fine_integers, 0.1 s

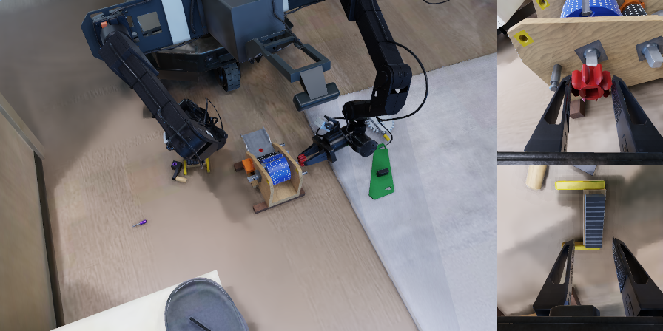R 112 -219 68, -5 -15 -99, -96 27 1, 36. L 281 75 99, 7 -98 -16, -89 1 -46, 33. Camera 806 -337 1129, -47 20 -86, 39 92 0
11153,-21901,6767,18159,-23966,1311,3640,28079,7540,9892,10974,-16789,14967,3326

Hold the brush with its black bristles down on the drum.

11155,-21915,6769,18155,-23970,1309,3724,27989,7331,9981,11028,-16670,14888,2266
